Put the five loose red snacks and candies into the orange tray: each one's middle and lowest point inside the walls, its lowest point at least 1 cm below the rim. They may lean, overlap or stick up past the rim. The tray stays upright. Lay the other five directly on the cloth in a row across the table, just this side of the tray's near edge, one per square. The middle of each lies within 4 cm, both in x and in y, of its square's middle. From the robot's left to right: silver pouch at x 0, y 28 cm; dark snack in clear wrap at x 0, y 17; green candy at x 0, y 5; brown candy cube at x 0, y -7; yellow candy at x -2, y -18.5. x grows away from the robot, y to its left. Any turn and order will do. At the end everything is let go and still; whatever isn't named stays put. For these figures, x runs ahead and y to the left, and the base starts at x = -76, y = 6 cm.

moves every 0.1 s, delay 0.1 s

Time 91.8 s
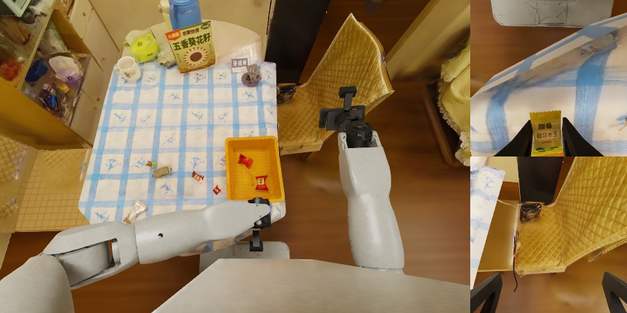C569 R589676364510561579599485499089e578648213 L519724273500600498400500501025e420636241 E500569

L501521507
L499513505
L501507505
L503502503
L503498503
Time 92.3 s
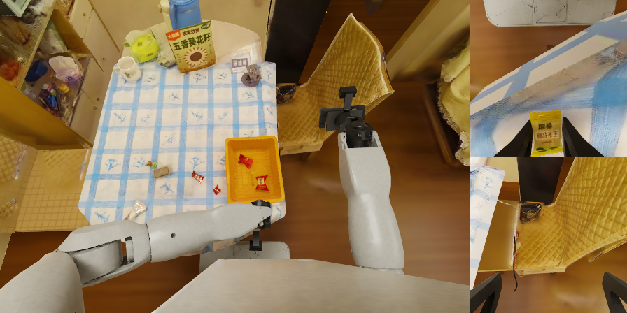C569 R589676364510561579599485499089e578648213 L520734274499600499400499503025e425638242 E500569

L503497503
L501497503
L501497503
L501497503
L501497502
L500498502
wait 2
L500498501
hold
L500499501500500500528
L500499500500500500528
L499486500500500500524
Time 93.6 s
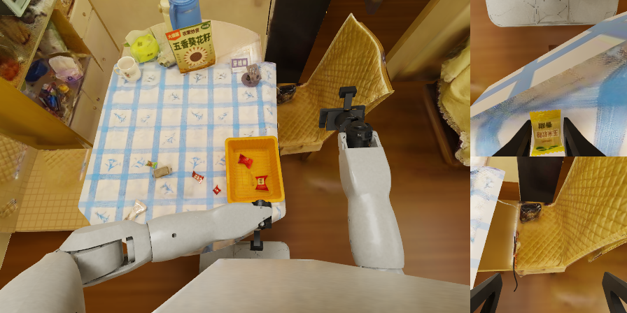C569 R589676364510561579599485499089e578648213 L520733274499600499400499504046e424637242 E500569

L498474500500500500506
L482463500500492500500
L465460501500483500500
L445472498500479501500
L455491491499487502500
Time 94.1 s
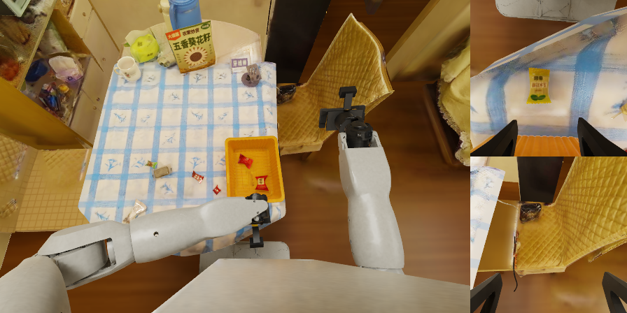C569 R589676364510561579599485499089e578648213 L515717278502600501401502490051e417634240 E500569

L452499485498487502500
L471497488498490500500
L458495492499486500500
L442500493499481501500
L452499496500486501500
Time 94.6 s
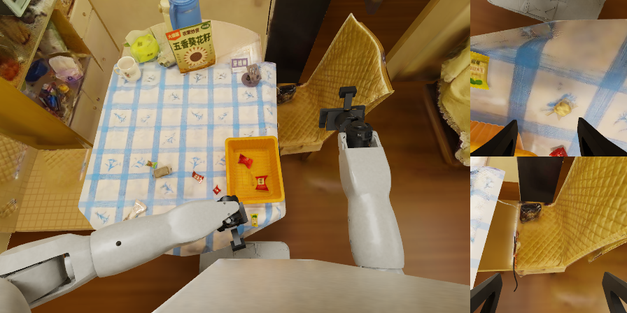C569 R590676364510561579599485499089e578648213 L495715275501600500406501467051e401627232 E500569

L446503489499486502500
L443502488498481500500
L431500487498477501500
L419502490499477503500
L424503489499477502500
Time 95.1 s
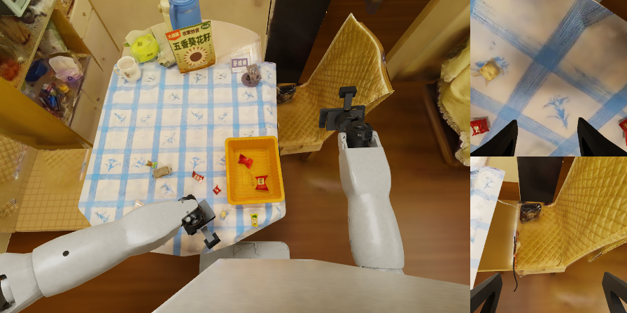C569 R589676364510561579599485499089e578648213 L468715274502600500421502438051e384615222 E500569

L429503486498478502500
L440504487498478502500
L449505489498477502500
L463507491498483502500
L474508491499489501500
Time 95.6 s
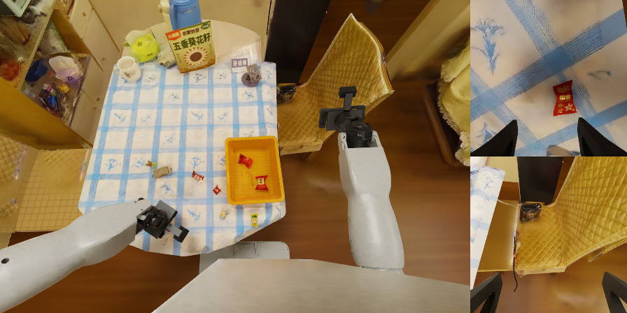C569 R590676364510561579599485499089e578648213 L439716272501600500451500413051e372600214 E500569

L487504494500495500500
L495502493
L498500496
L499499498
L499499498
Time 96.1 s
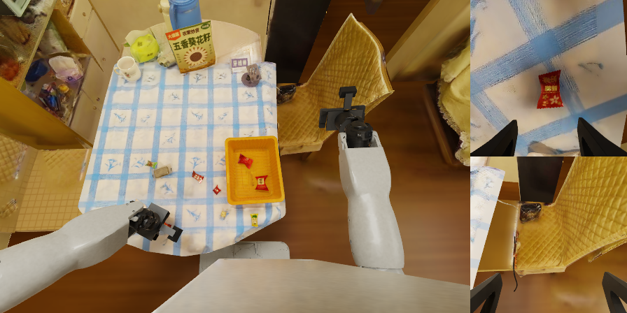C569 R590676364510561579599485499089e578648213 L435718270500600500457500410051e371598212 E500569

L499500498
L499499498
L499499498
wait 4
L500508497
L501517494499499501500
L502523495
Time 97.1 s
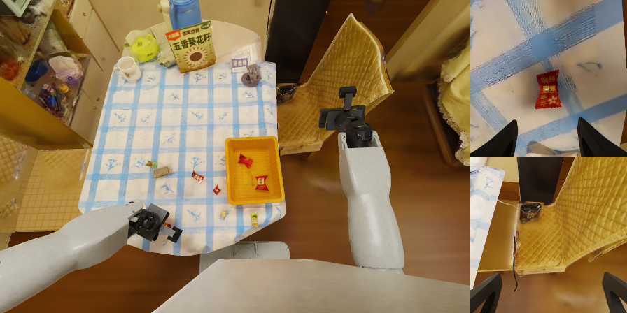C569 R590676364510561579599485499089e578648213 L434720270500600500457500410051e371599212 E500569

L506525495
L506523498
L505521500
L504516501
L505511501
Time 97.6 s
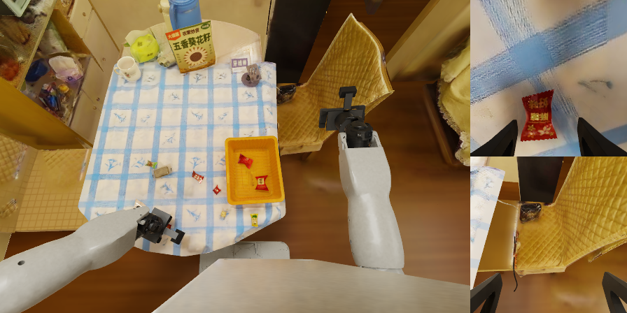C569 R590676364510561579599485499089e578648213 L433731268499600498459498409051e375605211 E500569

L504505501
L504501502
L504499501
L503499501
L503499501
L503499501
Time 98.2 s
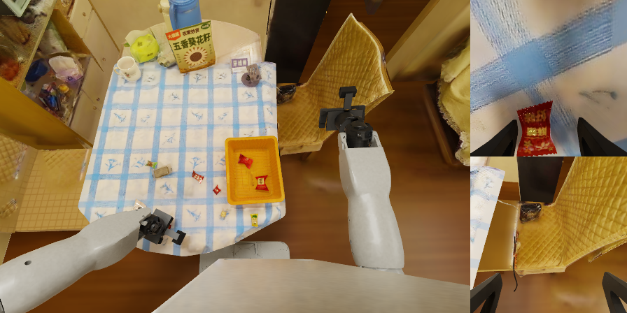C569 R590676364510561579599485499089e578648213 L434733267499600498458498409051e377607211 E500569

L502499500
hold
hold
hold
L500499500500501500460
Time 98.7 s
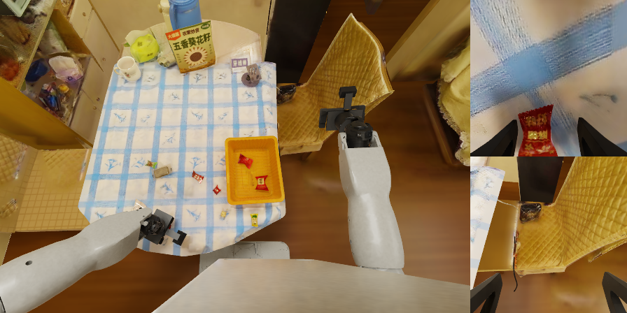C569 R590676364510561579599485499089e578648213 L435734267499600498458498409051e377607211 E500569

L500499501500501500460
L500499501500500500463
L500499500500500500473
L500498500500500500473
L500499499500500500473
